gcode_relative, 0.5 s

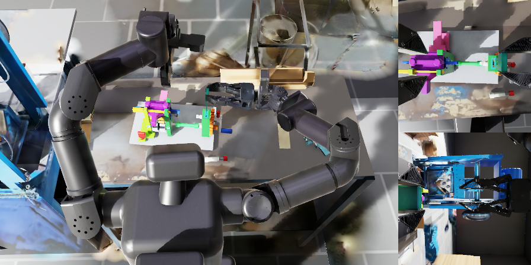R 447 -117 287, 12 99 0, 99 -12 0, 35. L 457 29 348, -1 1 -100, -99 12 1, 33. Camera -323 -65 1276, 52 -1 -85, -2 -100 0

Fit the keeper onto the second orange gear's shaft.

T1 G91 G1 X0.3 Y0.3 Z-10.7 A0.0 B0.0 C0.0 S21.4
T2 G91 G1 X0.0 Y0.0 Z0.0 A0.0 B0.0 C0.0 S34.2
